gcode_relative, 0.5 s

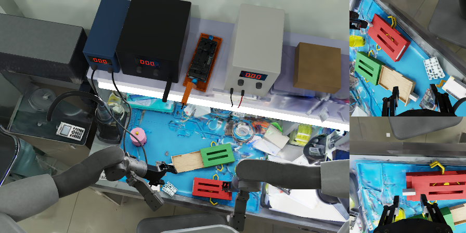R 251 -170 112, -2 1 -100, 20 98 0, 39. L 314 50 121, -6 -60 -80, -43 74 -52, 58. Camera 127 42 1163, 37 -3 -93, -8 -100 0

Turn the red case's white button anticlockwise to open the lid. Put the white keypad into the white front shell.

T1 G91 G1 X-1.1 Y-1.9 Z-1.5 A-0.3 B0.1 C0.1 S39.7
T2 G91 G1 X-12.5 Y1.6 Z-4.3 A0.2 B13.3 C33.2 S58.8
